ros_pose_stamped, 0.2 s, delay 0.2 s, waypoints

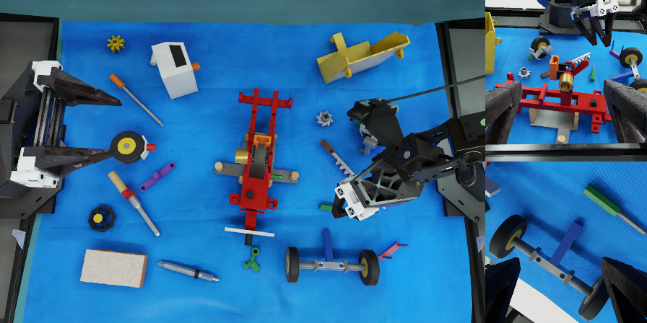R -81 -165 108, -27 37 -89, 32 -83 -45, 63. L 1 186 263, 1 -100 -6, -100 -1 5, 63. Camera -136 20 657, 23 -1 -97, 1 -100 1
right_pose: {position: {x: -0.0808, y: -0.1647, z: 0.1078}, orientation: {x: -0.952, y: -0.190, z: 0.100, w: 0.217}}
right_gripper: {position: 0.0628}
left_pose: {position: {x: 0.0009, y: 0.1857, z: 0.2629}, orientation: {x: 0.529, y: -0.500, z: 0.475, w: 0.494}}
left_gripper: {position: 0.0634}

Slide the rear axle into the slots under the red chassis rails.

right_pose: {position: {x: -0.0901, y: -0.1559, z: 0.0869}, orientation: {x: -0.976, y: -0.088, z: 0.161, w: 0.116}}
